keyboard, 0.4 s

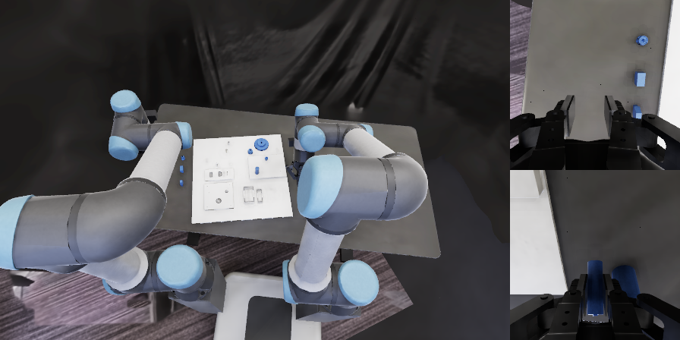R 195 1009 505, 4 87 -50, 100 0 9, 14. L -363 937 583, 0 100 0, 100 0 9, 28. Camera 1080, 1 87 48, 100 -1 0

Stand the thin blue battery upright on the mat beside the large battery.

R> d16 f4 w6 k10 l1 x13
